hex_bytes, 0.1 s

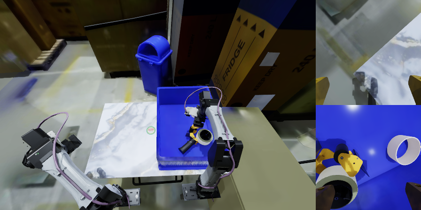R 263 715 459, 2 96 29, 28 -28 92, 86. L -456 604 204, -40 86 32, 62 0 78, 94. Camera 889, -1 78 63, 100 1 0

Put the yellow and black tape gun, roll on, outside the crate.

7D87EB8038127EC7E7160800800800800800800000
